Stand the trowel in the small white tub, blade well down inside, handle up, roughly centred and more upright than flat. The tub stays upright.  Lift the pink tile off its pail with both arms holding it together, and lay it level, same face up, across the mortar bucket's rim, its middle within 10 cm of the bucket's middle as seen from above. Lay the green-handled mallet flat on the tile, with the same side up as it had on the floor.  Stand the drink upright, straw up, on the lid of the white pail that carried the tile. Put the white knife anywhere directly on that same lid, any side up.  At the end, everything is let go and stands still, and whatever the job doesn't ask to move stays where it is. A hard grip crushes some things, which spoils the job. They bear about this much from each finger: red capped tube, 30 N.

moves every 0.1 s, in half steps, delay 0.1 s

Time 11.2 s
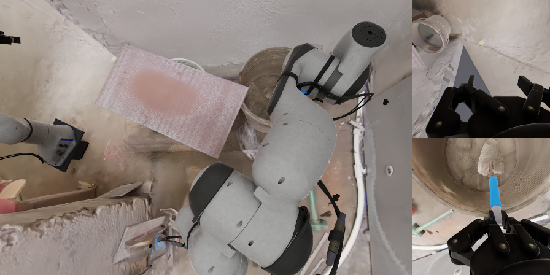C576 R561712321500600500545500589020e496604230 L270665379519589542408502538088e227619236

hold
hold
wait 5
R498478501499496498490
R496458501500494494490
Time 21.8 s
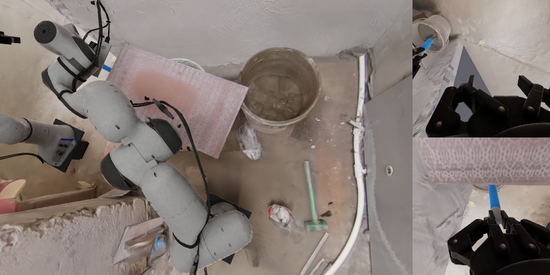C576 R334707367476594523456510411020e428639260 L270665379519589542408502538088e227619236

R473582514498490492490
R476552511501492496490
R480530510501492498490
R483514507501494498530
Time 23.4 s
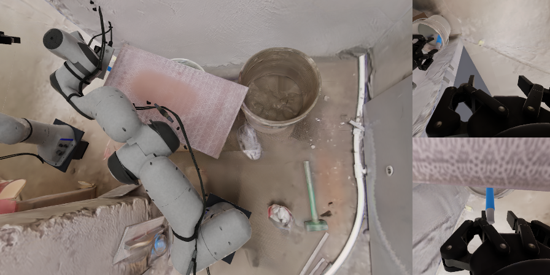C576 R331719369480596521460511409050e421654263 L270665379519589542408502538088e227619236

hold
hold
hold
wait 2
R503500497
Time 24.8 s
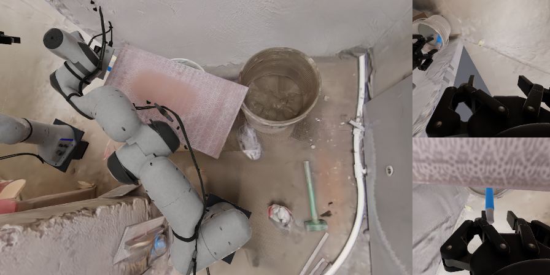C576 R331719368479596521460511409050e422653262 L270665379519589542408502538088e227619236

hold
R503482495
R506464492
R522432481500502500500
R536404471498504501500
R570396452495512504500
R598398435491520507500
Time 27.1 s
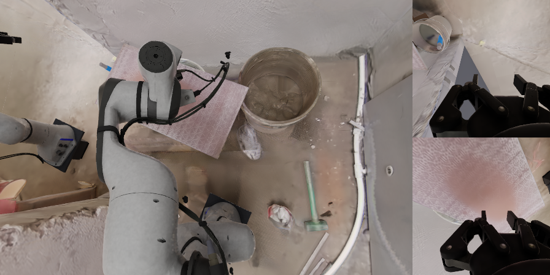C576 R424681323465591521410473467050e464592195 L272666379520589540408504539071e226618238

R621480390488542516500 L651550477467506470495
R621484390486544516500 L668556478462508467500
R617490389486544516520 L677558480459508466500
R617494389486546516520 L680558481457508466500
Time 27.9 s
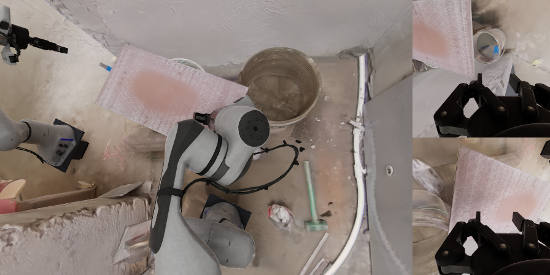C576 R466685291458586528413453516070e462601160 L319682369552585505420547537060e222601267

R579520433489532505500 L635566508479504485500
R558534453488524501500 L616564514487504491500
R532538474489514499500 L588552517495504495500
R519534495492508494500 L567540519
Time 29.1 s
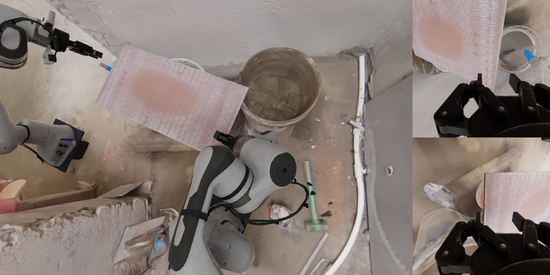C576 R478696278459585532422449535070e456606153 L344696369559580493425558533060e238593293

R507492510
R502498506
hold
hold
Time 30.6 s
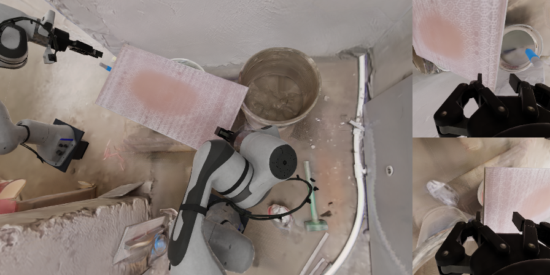C576 R479695280460586531421451535070e457604155 L345696369560580494426558533060e238593293

R498500494
R498502494
R499502496
R499504498
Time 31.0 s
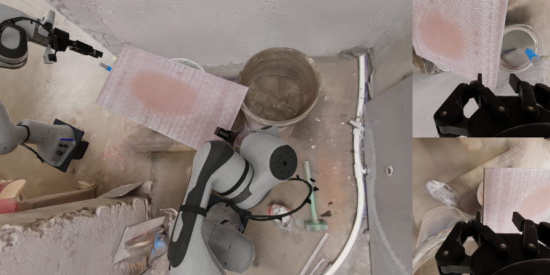C576 R478695280460586531421450535070e457605155 L345696369560580494426558533060e238593293

hold
hold
hold
hold
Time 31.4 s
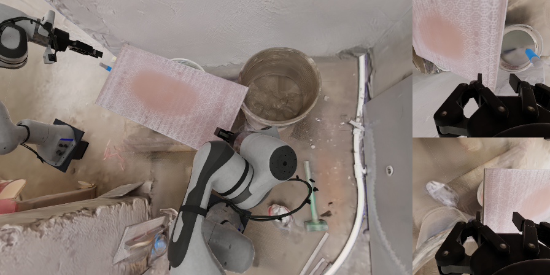C576 R478695280460586531421450535070e457605155 L345696369560580494426558533060e239592293

hold
R495514505 L512516497
R488530510 L522530496
R478550519 L538550494
R471562529 L544562494
R468562534500500500500 L543560496
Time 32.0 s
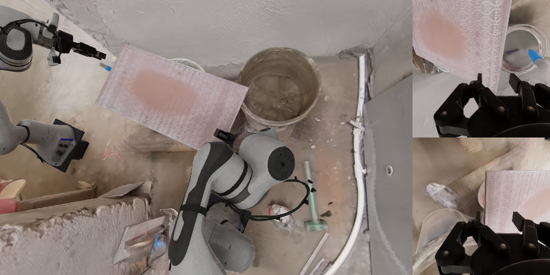C576 R477699279460586530421450536070e458604156 L349701368561579494426559533060e242592296

R470558535 L538554502
R478550533 L533544505
R482544532 L527534507
R485538529 L522528506
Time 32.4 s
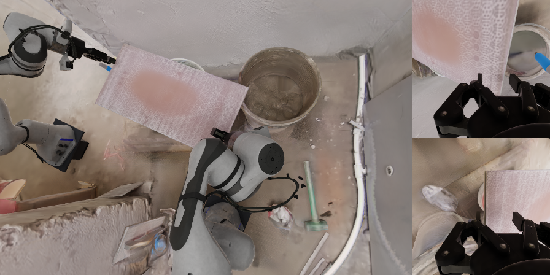C576 R473706282459587529422451537070e461601160 L354708367560580493426558533060e250592300

R490528524e504478545 L516518506
R492524523e501482541 L514514505
R493524521 L511512503
R495524520 L511512503
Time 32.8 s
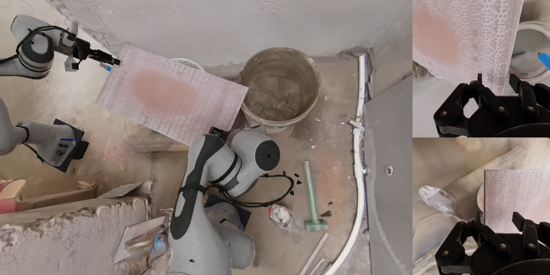C576 R471709283459586529422450537070e463599164 L356711367559580493425558533060e254592302

R495526520 L511514503
R495524520 L511514503
R497520518 L509510502
R497516518 L505506503
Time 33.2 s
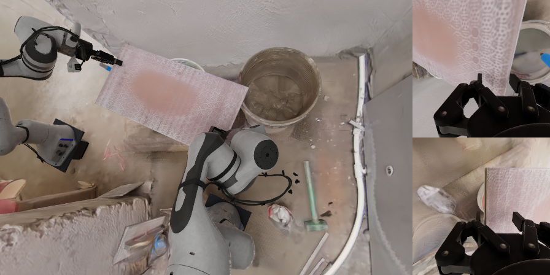C576 R471711284459587529422450538070e463598166 L357713367560580493426558533060e257593302

R496512516503498497460 L503502503502502499460
R496510516505498496460 L501500504502500499460
R496510516505498496460 L501498502502500499460
R496508516504498499460e494492522 L501498502500500500460
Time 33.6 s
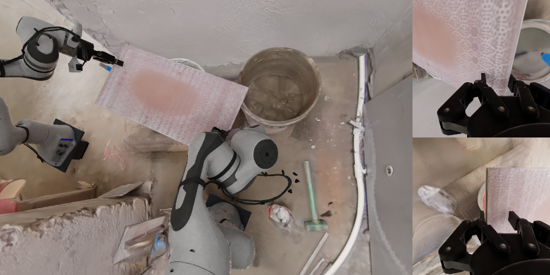C576 R471712284459587529421451537051e463598167 L358713367559580493425558533045e258593303

R492506515502498499460e491492521 L504498499500502500460
R488502516502498499460 L504498499500502500460
R488502516502498499460 L504498499500502500460
R488502516502496499460 L504498499
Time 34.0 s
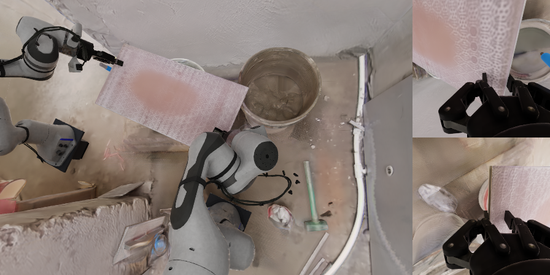C576 R472712284460587530421451537040e462598167 L357713367559580494425558533042e258593303

R488502516 L504498499
R488502516 L504498499
R488502516 L504498499
R488502516 L504498499
R488502516 L504498499
R488502516 L504498499
R486498510501498502490 L509496489
R485494504 L517494481498504499490
R480484512503498503490 L527482476496504495490
R476472517504498505490 L536470473496504493490
R473462524506498507490 L544456471497506488490
R471450531508498506490 L554444469496506487490
R471438537510498508490 L558428471498506484490
R472426543512500507490 L563412474497504482490
R474414542512500507490 L565402474497504482490
R478402541512498507490 L567392473497504482490
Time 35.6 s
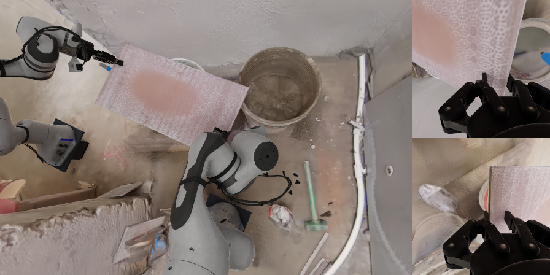C576 R472712284460587530421451538040e462598167 L358713368560580494426558533042e258593303

R480386541512498507490e466522460 L567378471497504482490
R482372540512498507490e462526454 L566366467496504485490
R480378541514498506490 L561372466496504485490
R500500500500500500490 L500500500500500500490
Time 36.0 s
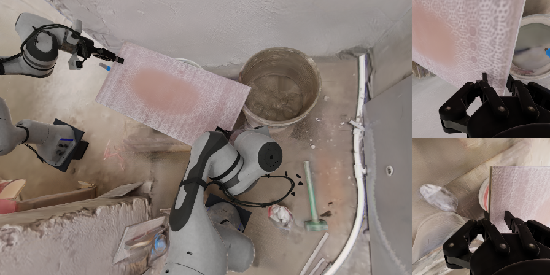C576 R474709284460586530422450538038e459598167 L360711369559580494426558534042e258593303

R500500500500500500462 L500500500
R499500502500500500462
R500476516504498501469 L504486501499498496460
R501474518506498498472 L504484499499498496460
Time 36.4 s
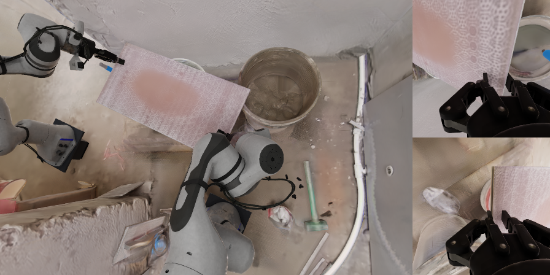C576 R474711281460587529423451540028e458599167 L359713369558581493425557534040e259593304

R500474516506498498472 L504484499499498496460
R502474514506498498472 L504484499
R501474512 L504484499
R501474512 L504484499
R501474512 L504484499
R501474512 L504484499
R501474512 L504484499
R501474512 L504484499
R501474512 L504484499
R501474512 L504484499
R501474512 L504484499
R501474512 L504484499
R501474512 L504484499
R501474512 L504484499
R501474512 L504484499
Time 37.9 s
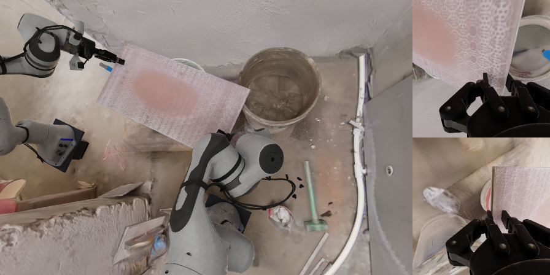C576 R474711281460587529422451539027e458599166 L359713369558581493425557534040e259593304

R499476513 L504484499
R497478513 L504484499
R497478513 L504482499
R497480511 L504482499
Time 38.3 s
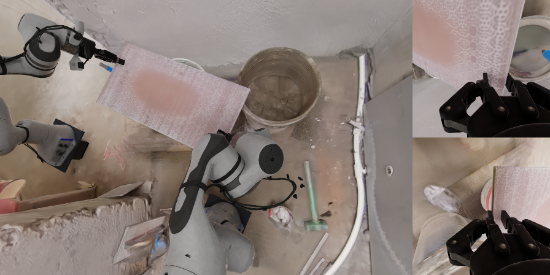C576 R475711281461587529421452539025e458599166 L359713369558581493425557534040e260593304

R497480511 L504482499
R497480511 L504482499
R495482512 L506482498
R494484510 L506484498
R492488510 L505484496
R492490508 L505484496
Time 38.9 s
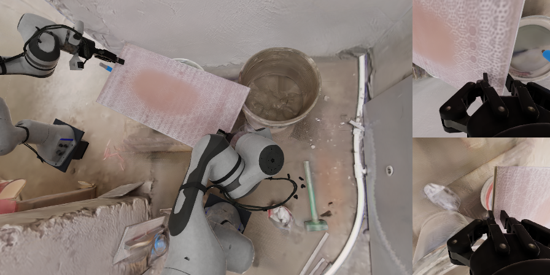C576 R476709282461587530421452538022e457599165 L359713369558581493425557533039e259593304

R490490507 L505486496
R490492507 L505486496
R490492507 L505486496
R490492507 L505488496
R490492507 L505488496
R490496507 L504490493
R490500507 L505492488
R490504507 L504494484
R490508507 L503498482
R490510507 L503500482
R490512507 L504502484
R490512507 L504502484
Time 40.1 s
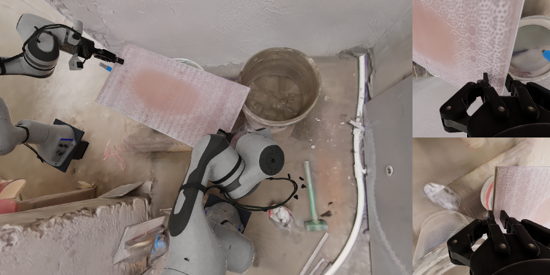C576 R476709282461587531421452538022e457600165 L359713369559580494425558532038e259593303

R490512507 L504502484
R490512507 L504502484
R490512507 L504502484
R490512507 L504502484
R490512507 L504502484
R490512507 L504502484
R490512507 L504502484
R490518507 L503506482
R490524507 L505512480
R490528507 L504518478
R490532507 L504522476
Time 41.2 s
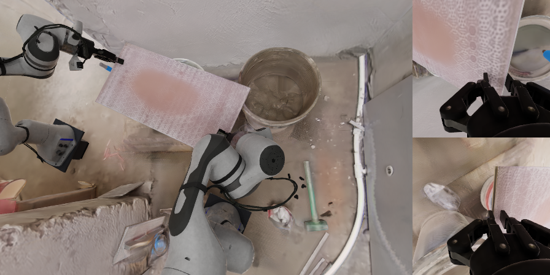C576 R476709282461587531421451538022e457599165 L359713369560580494425558532038e259593303

R487536506 L505526474
R487536506 L505530474
R485538506 L505534474
R500500500500500500490 L500500500500500500490
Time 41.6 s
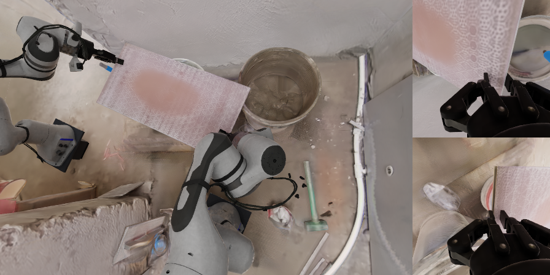C576 R476711282461587531421451537021e458599167 L358713369561579495426559532037e259593303

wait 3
R504514493498500499490 L492516500499500504490
R508526485495500497490 L484530502500500506490
R515538479493500496490 L474546505501500510490
R519548472490500494490 L466560505500498515490
R519550472490500494517 L464562506500498515516
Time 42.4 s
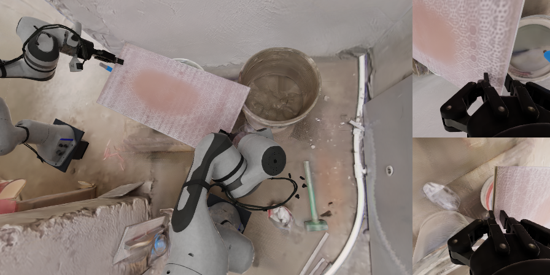C576 R476711282460586531421451537020e458599166 L358713369561579495426560532036e258593303

R519552470490500494517 L464564506500498515516
R521548469490502494540 L462560506500498515526
R521550465490500494535 L458558505500498515521
R522542461489502497526 L449544502500500515511
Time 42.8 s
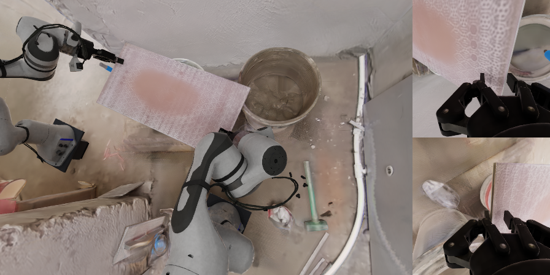C576 R477709284461586533421450537042e458599166 L359713369562579495426560532055e258593303

R526534458489502499516e480498510 L439532498500500515500
R524516460494502502506e475504499 L431512492500500515500
R523504464497502503500 L425498483497500513500
R519498470502502506500 L427488475496502509500
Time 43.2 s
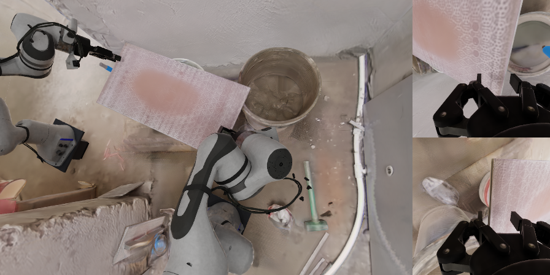C576 R480704284461585536422449537063e456600164 L357708371562579497426559533062e254592301

R511498474505502509500 L433484469496504507500
R506506478505502509500 L443494468495504505500
R500514484503502510500 L454504469495504505500
R499534482498500507500 L460530474494502510500
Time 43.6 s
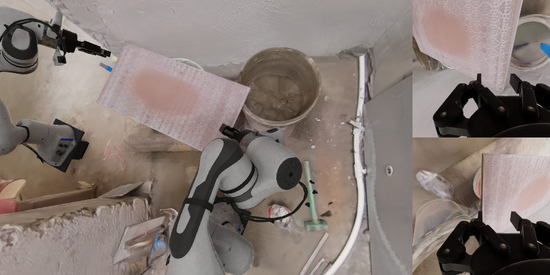C576 R481693285459580544425443533063e453604158 L354694369565576497430562535062e242592296

R498550478493500506500 L463550479494502514500
R499562475490498503500 L463566485494500516500
R499568475488498503500 L464574489492500517500
R499570475488500503500 L464576491492500517500
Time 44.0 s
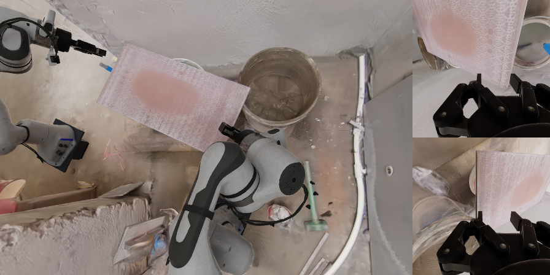C576 R481691286458578546426441532063e452605156 L353691367566575496431563536062e239592293

R499570475488500503500 L464574491494500516500
R502566477488500503500 L470566496495500514500
R506552484492500500500 L482546501496500509500
R509532493 L493524506500500506500
